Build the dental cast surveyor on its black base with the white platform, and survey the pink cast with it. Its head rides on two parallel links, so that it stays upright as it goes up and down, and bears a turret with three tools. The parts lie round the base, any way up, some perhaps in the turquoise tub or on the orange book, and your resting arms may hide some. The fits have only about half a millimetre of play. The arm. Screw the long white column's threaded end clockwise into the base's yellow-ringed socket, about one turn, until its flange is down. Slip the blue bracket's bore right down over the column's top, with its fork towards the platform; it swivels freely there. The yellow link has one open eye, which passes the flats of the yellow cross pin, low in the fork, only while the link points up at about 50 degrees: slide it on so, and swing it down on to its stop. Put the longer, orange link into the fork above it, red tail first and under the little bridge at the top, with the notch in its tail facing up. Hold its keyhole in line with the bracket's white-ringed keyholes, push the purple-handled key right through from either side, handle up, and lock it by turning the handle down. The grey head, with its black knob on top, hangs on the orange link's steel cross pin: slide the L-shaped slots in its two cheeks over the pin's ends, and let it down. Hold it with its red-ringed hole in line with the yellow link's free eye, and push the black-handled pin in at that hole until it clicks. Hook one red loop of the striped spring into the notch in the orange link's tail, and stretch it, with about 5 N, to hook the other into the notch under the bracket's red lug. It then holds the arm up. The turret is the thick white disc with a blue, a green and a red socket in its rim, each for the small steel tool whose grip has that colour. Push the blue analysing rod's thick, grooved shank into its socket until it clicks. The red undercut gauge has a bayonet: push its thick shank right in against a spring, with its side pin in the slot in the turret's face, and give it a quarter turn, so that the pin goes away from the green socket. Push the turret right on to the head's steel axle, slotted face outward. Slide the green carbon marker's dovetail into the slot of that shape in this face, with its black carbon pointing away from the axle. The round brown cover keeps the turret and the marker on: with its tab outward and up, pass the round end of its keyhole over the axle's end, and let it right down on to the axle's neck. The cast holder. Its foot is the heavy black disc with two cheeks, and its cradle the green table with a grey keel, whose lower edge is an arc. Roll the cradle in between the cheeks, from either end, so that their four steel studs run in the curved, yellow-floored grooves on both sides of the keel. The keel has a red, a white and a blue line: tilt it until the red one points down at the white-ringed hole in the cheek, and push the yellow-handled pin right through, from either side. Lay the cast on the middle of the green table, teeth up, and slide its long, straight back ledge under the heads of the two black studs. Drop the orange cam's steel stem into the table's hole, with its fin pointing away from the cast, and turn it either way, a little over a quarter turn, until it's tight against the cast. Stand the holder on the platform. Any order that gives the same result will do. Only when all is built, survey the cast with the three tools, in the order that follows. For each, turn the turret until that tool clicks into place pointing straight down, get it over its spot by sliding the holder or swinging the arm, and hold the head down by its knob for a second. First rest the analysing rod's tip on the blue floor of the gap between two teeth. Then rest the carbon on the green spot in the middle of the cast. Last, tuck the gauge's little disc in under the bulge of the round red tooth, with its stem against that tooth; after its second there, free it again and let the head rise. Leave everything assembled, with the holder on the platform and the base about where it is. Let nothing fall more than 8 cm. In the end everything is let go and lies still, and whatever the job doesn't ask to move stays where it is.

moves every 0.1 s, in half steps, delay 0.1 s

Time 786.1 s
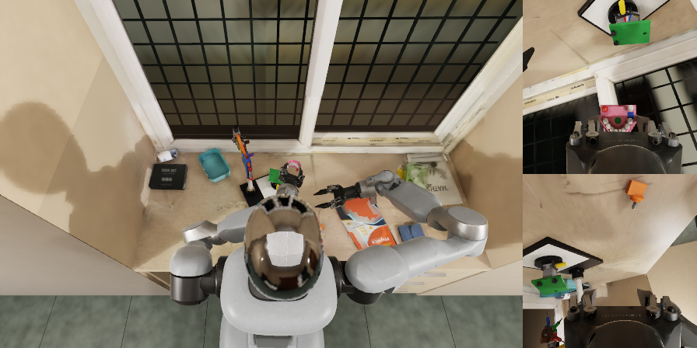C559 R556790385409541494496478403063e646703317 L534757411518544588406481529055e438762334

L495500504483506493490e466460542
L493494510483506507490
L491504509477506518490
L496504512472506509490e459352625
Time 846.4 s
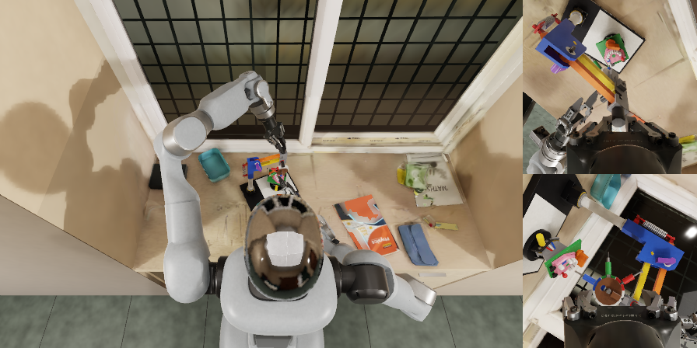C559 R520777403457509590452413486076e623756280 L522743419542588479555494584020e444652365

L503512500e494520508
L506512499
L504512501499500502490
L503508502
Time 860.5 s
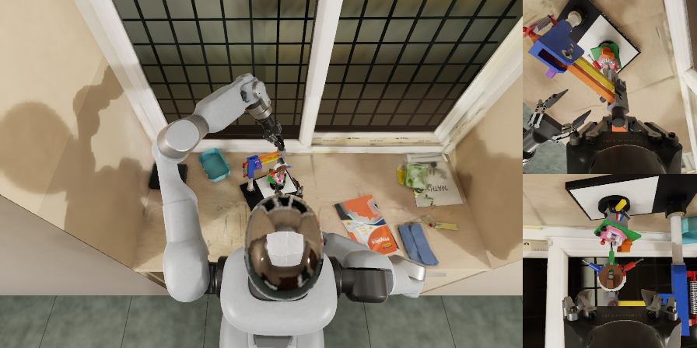C559 R526777404478525594403497478075e622757297 L521748426544589485539496592020e439659367

hold
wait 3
L502502501
L502504501
L500506500
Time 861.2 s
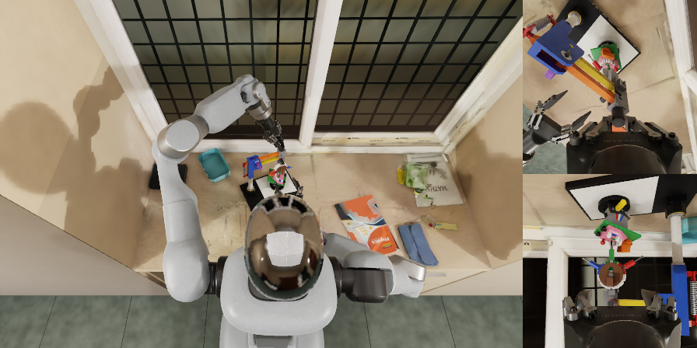C559 R526777404478525594403497478075e622757297 L521749426544589485539496592020e439660367

L500506500
L500506500
L500508500
L500506500
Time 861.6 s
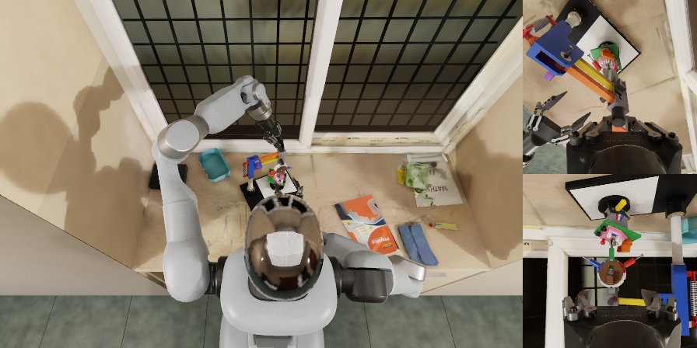C559 R526777404478525594403497478075e622757297 L521750426544589485539495592020e439660367

L500504500
L500504500
L500504500
L500504500
L500504500
L500504500
L500504500
L500504500
L500504500
L500504500
L500504500
L500504500
L500504500
L500504500
L500504500
L500504500
L500504500
L500504500
L500504500
L500504500
L500504500
L500504500
L500506500
L502508501
L502508501
L501508498
L501506498
L501506498
L501506498
L501506498
L501506498
L501506498
L501506498
L501506498
L501506498
L501506498
L501506498
L501506498
L501506498
L501506498
L501506498
L501506498
L501506498
L501506498
L501506498
L501506498
L501506498
L501498498
L501490498
L501482498
L501476498
L498462496
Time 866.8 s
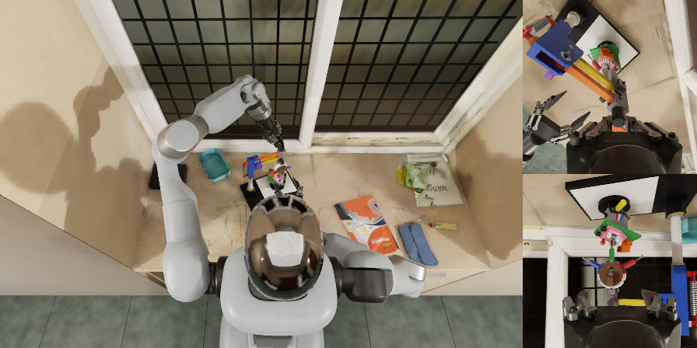C559 R526777404478525594403497478075e622757297 L521749426544588486539495592020e438660367

L495450497502500497490
L497464498
L498484499
L501496498
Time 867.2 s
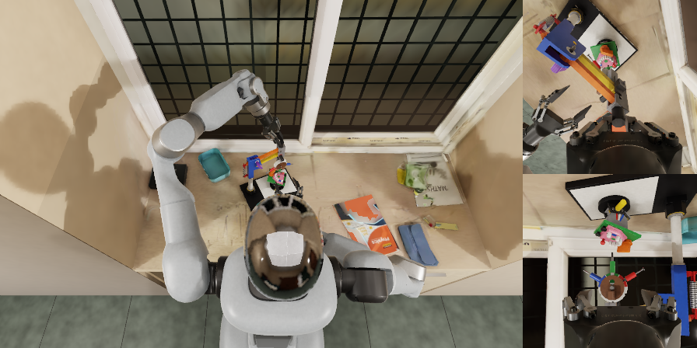C559 R526777404478525594403497478075e622757297 L520742426546588487539494592020e437657365

L501496498
L501496498
L501496498
L501496498
L501496498
L500496500
L500496500
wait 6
L503508500499502502490
L507516497
L507522497499504504490
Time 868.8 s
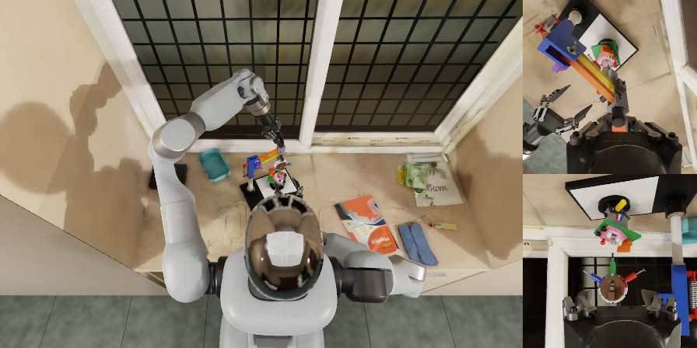C559 R526777404478525594403497478075e622757297 L520743426545588486540494592020e437657366

L507520497
L506518499
L503516500
L503516500499502502490
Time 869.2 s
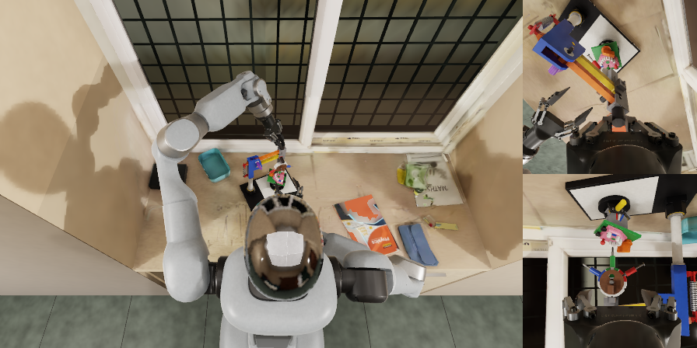C559 R526777404478525594403497478075e622757297 L521745425543589485541495591020e439658367

L503516500
L501516498
L501510498
L501506498
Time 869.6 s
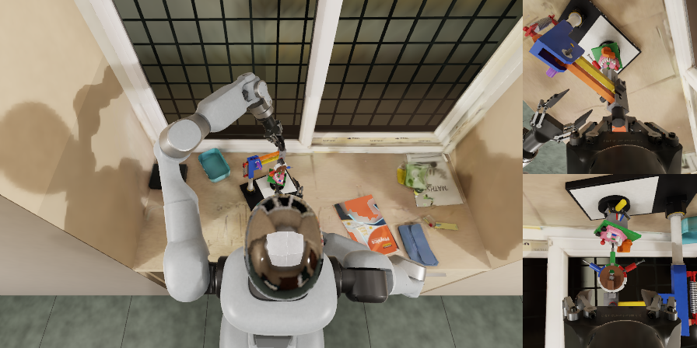C559 R526777404478525594403497478075e622757297 L521748425543589484541496591020e440659367

L501506498
L501506498
L500504500
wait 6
L502504501
L500504503499498502490
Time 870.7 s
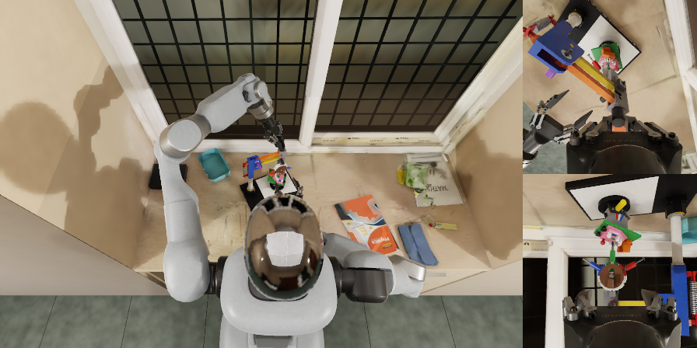C559 R526777404478525594403497478075e622757297 L521748425543589484542496591020e440660367

L500504503
L502504501
L501506498
L501506498
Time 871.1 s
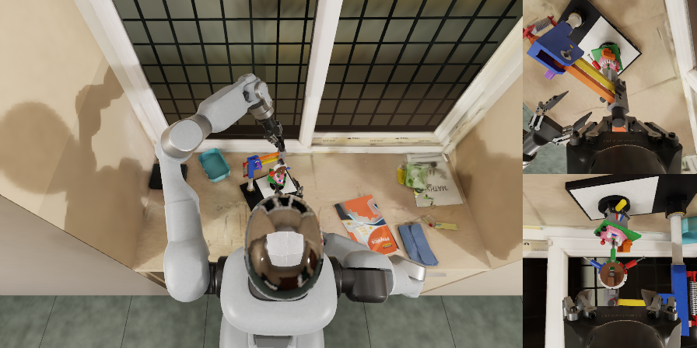C559 R526777404478525594403497478075e622757297 L521749426542589484541497591020e441660368

L500504500
L500506500
L500506500
Le492508501
Le492508501
hold
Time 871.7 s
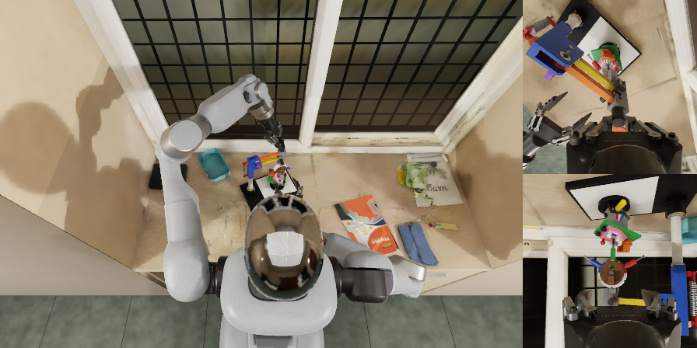C559 R526777404478525594403497478075e622757297 L521750426542589484541497591020e441661368

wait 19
L500506500
L500506500
L501508498
L501510498
L501508498
L501508498
L501508498
L501508498
L501508498
L501508498
L501508498
L500508500
L500508500
L500508497
L500508497
L501508498
L501508498
L501508498
L501508498
L501508498
L501508498
L501508498
L501508498
L501508498
L500508500
L501508498
L501508498
L501500498
L502490497500502500490
L502482497501504498490
L502476494
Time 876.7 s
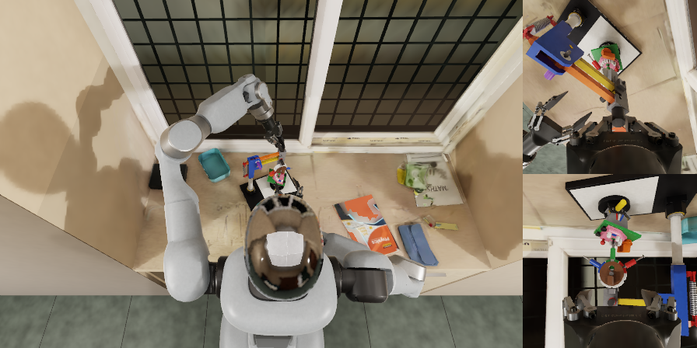C559 R526777404478525594403497478076e622757297 L521749425542589484542497591020e440661368

L498462496501502496490
L493450495
L496466499
L498486499
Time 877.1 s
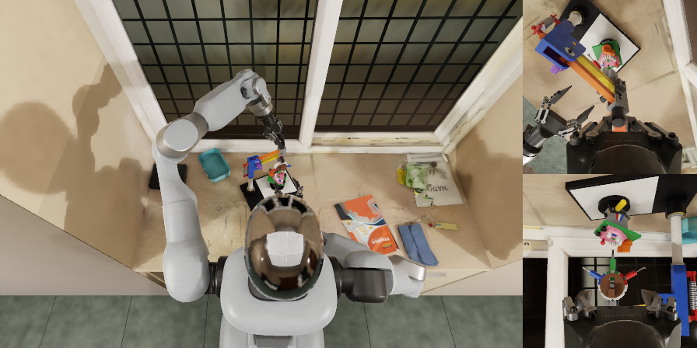C559 R526777404478525594403497478076e622757297 L521744425544588484543495590020e439659367

hold
hold
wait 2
R499500519515496503500
R497500539530490509500
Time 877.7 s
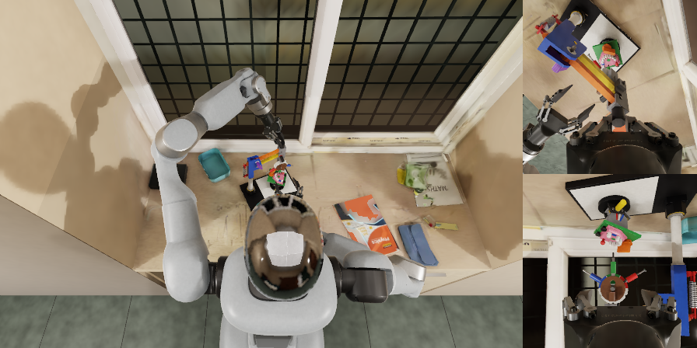C559 R526777404478525594403497478076e622757297 L521742425544588484543495590020e439658366

R503516548533488508500
R506516551533488506500
R500514549519492501500
R492512546
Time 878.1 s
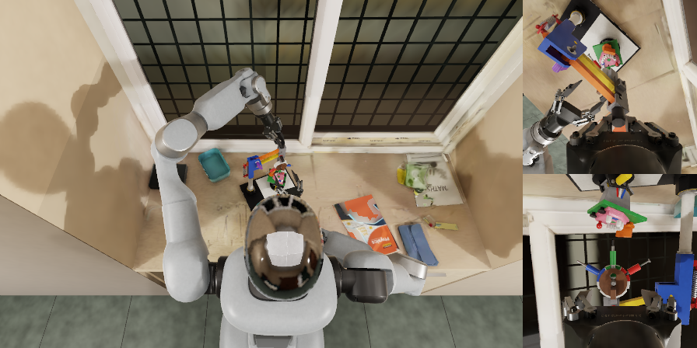C559 R524777414468499595405497468076e623756299 L521742425544588484543495590020e438658366

R485498539
R488496531e489502534
R491498528e492498533
R488498528
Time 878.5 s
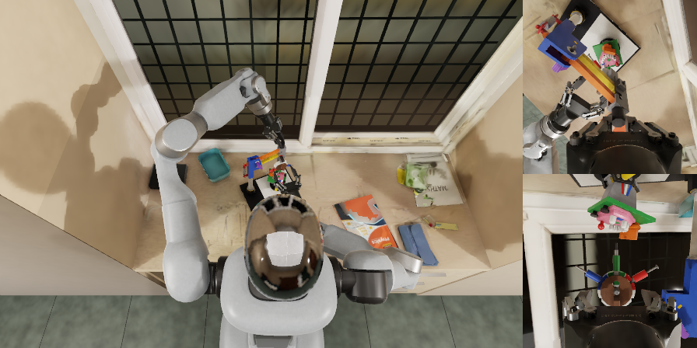C559 R523777422467498594406497467076e620757304 L521742425544588484543495590020e438658366

R493500517500500500460
R495500507500500500460
R497500500500500500460
R497500500500500500460
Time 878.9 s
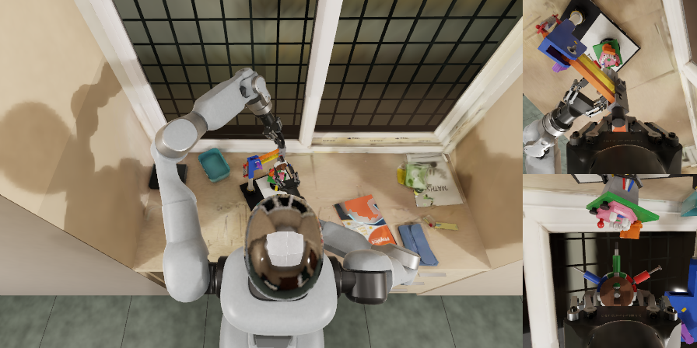C559 R522777424467498594406498467060e619757307 L521742425544588484543495590020e438658366

R499500502500500500460
R499500502499500502460
R497500500505500486490
R497500500509502472490
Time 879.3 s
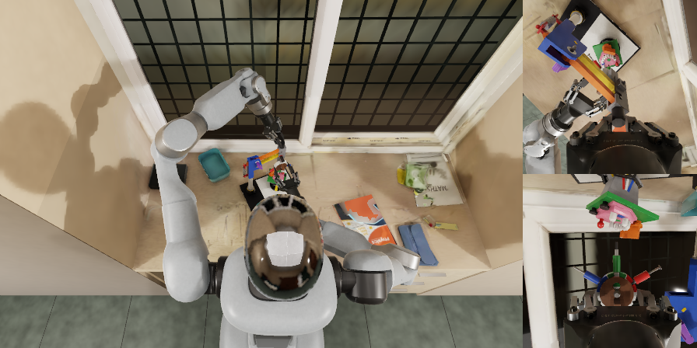C559 R522777424467498595405499467060e619757307 L521742425544588484543495590020e438658366

R497500500511502466490
R497500500511500466490e512480532
R497500500511500466490e514472539
R497500500511500466490
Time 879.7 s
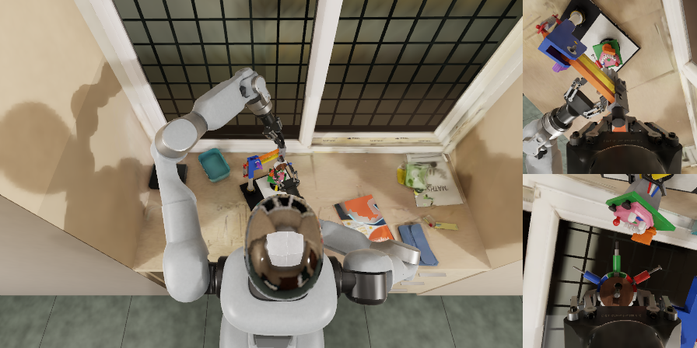C559 R522776424468498595408524470060e620755311 L521742425544588484543495590020e438658366

R497500500511500466490
R497500500511500466490e510472538
R497500500511500466490e510466548
R497500500512498465490
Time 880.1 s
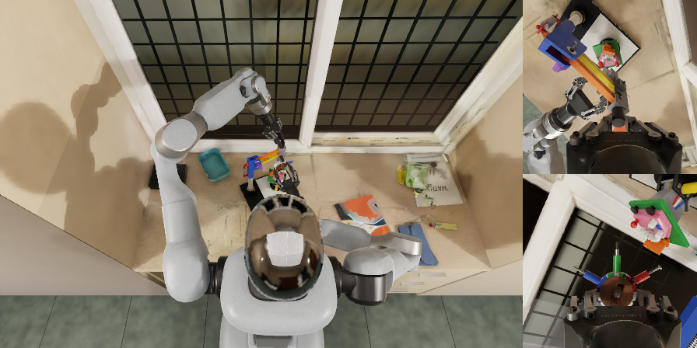C559 R523775425469498595416548473060e622750318 L521742425544588484543495590020e438658366

R497500500513500468490
R497500500513500468490
R497500500511500466490e502454560
R497500500511500466490
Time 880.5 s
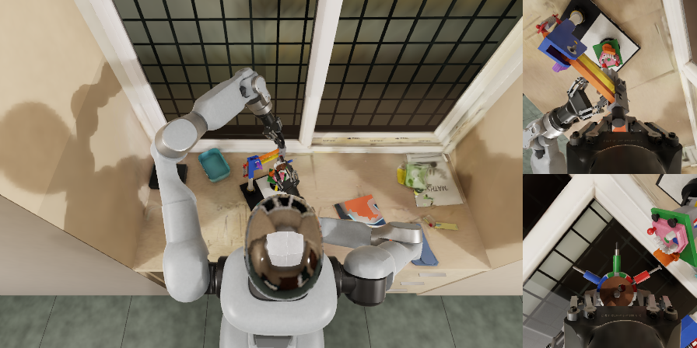C559 R523774425468497595431569479060e623744326 L521742425544588484543495590020e438658366

R497500500512500465490
R497500500512500465490e492462550
R496500502507500480517
R496500502502500494517
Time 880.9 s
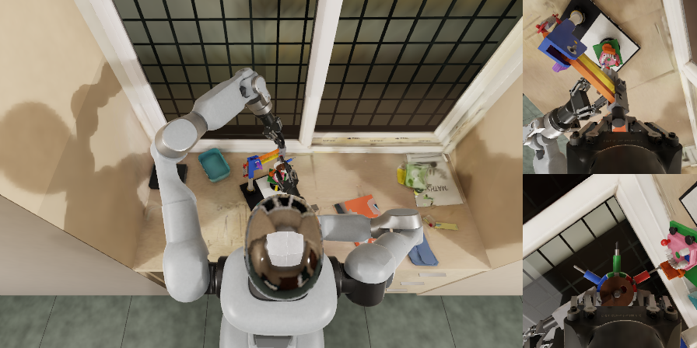C559 R523773425468497595448584485060e622737335 L521742425544588484543495590020e438658366

R497500500500500500515
R497500500500500500506
hold
hold
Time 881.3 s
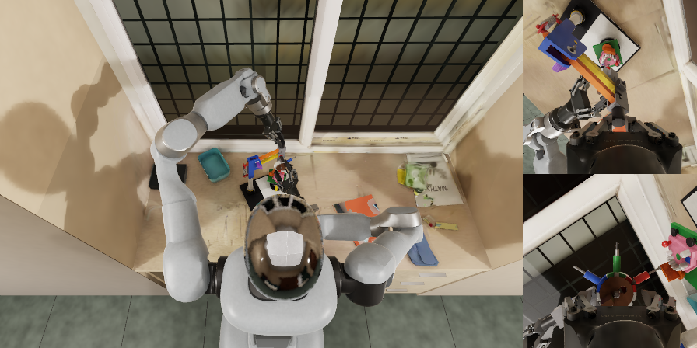C559 R523774425468498595449585485076e622736336 L521742425544588484543495590020e438658366

hold
hold
R508500471
R519502445
R515506454e513480502
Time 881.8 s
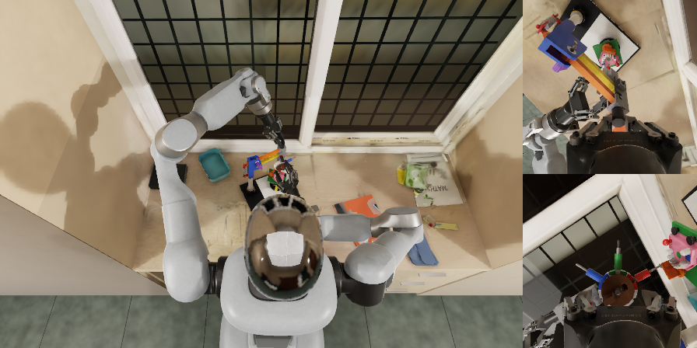C559 R524773422469497595449585486076e623736335 L521742425544588484543495590020e438658366

R512514462e505478513
R508512464
R505520465
R507524480
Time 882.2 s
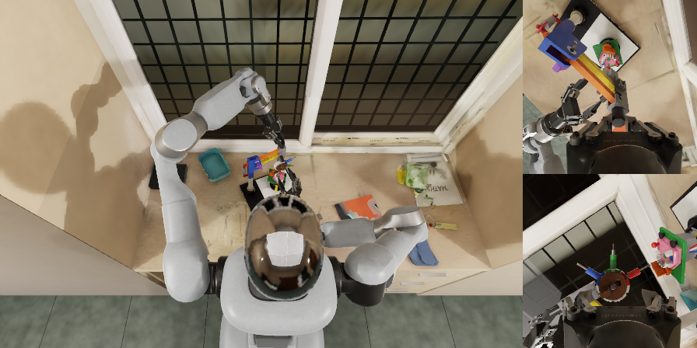C559 R526776414469497595450585486076e624734336 L521742425544588484543495590020e438658366

R505526489e486488527
R505526493e482484536
R495514497
R500514497
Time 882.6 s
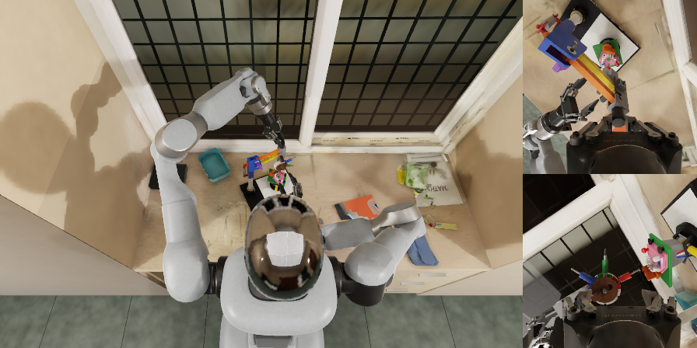C559 R528780411469498595449585485076e622733339 L521742425544588484543495590020e438658366

R501514496
R501514496e487494518
R501514496e485492521
R497510498
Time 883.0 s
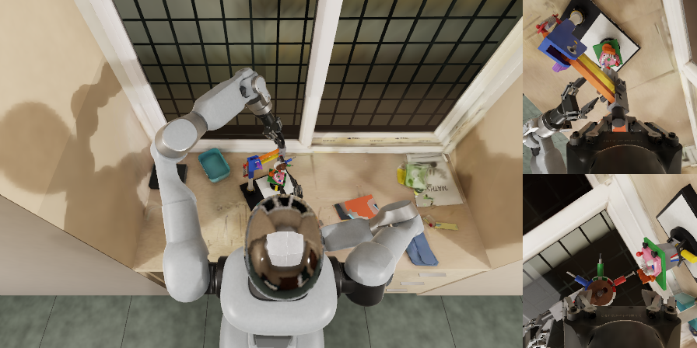C559 R528783411469498595449585485076e621733340 L521742425544588484543495590020e438658366

R498508499
hold
hold
hold
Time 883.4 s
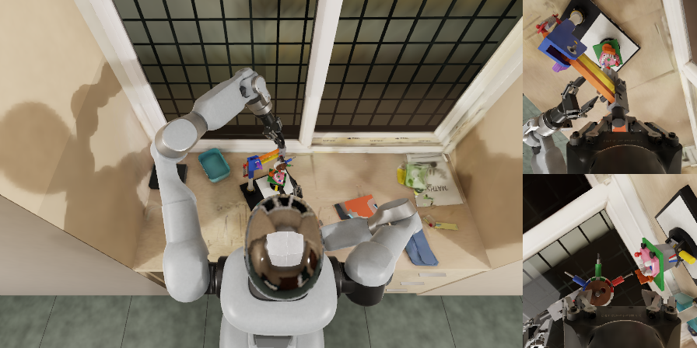C559 R528784411468497595450585486076e620733342 L521742425544588484543495590020e438658366

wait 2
R507510505487494498500
R510518510472488498500
R517508514467486499500
R512502511466486500500e539412507
R511500508467490506505e531420505
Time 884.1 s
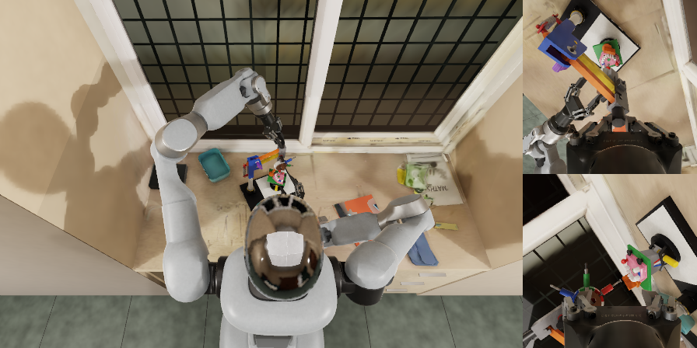C559 R529789412461517590452580464076e626722341 L521742425544588484543495590020e438658366

R507498507466492510505
R508500506467496516505
R509496509470500518500
R510498507469504520500
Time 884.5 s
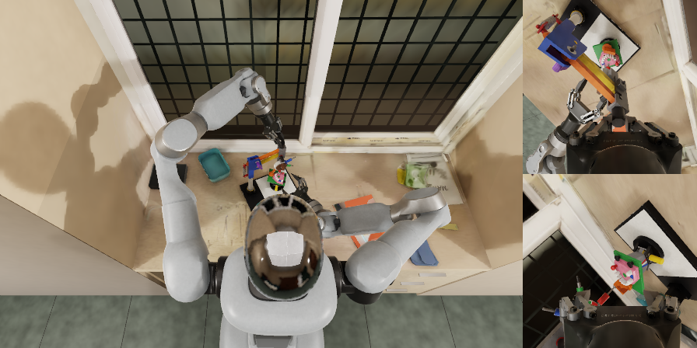C559 R530791413454535581448564443082e632710340 L521742425544588484543495590020e438658366

R509496509470504523500
R507496507471506524500
R510498510472510522500
R510498510474512523500
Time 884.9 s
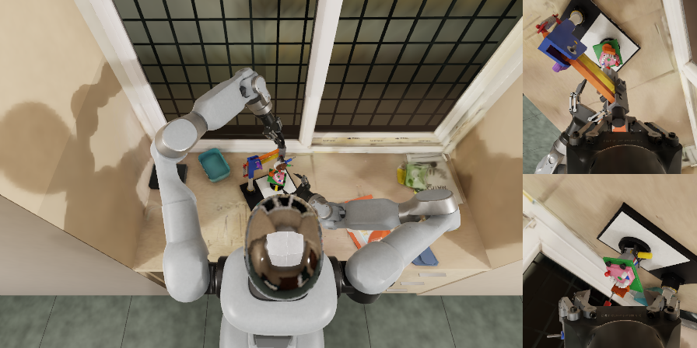C559 R531793413450546574437540433082e636706336 L521742425544588484543495590020e438658366

R509498511476512524500
R509500509476514524500
R509502509474514523500e512508479
R508502506474514523500e510510478
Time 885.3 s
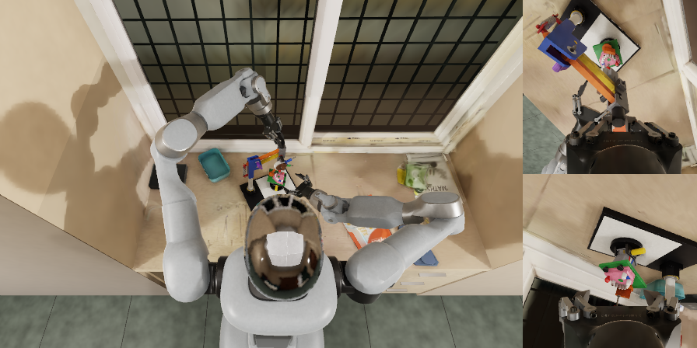C559 R532795414448551569426514434082e638706333 L521742425544588484543495590020e438658366

R511502508477516523500
R508502506476516524500
R508504506476516524500
R510502510477516523500
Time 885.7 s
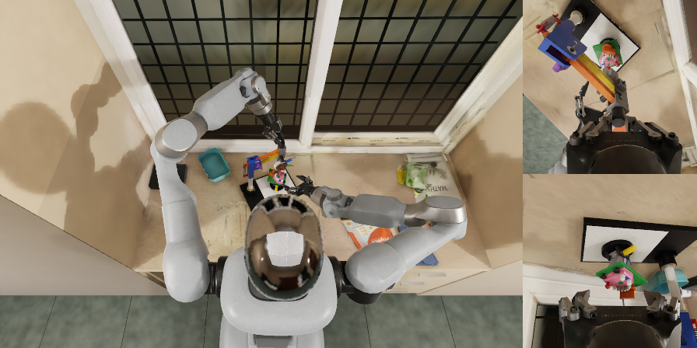C559 R532796414446555564419488442082e639707330 L521742425544588484543495590020e438658366

R510502507475516522500
R510500507477518523500
R508502506477518523500
R508504506476518524500
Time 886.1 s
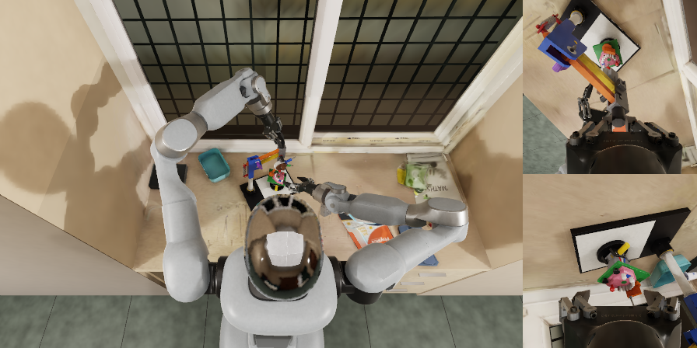C559 R533797414445557561417465457082e640708329 L521742425544588484543495590020e438658366

R509502509477518523500
R510502507475518522500
R507502505475518522500
R508502506477520523500e503516485
